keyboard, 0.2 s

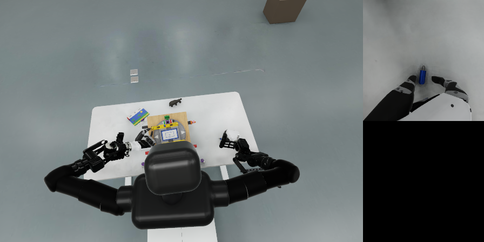R 256 1134 503, -44 88 16, 24 -6 97, 26, tips -3 143 198, -3 171 212, -20 118 166, -41 123 160, -62 131 156. L -193 973 484, 48 -6 88, 39 91 -15, 24, tips 13 120 201, 14 165 216, 27 115 170, 49 119 164, 70 124 158. Camera 1151, -1 87 49, 100 1 0

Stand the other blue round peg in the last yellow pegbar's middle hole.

R> f4 z4 L> z6
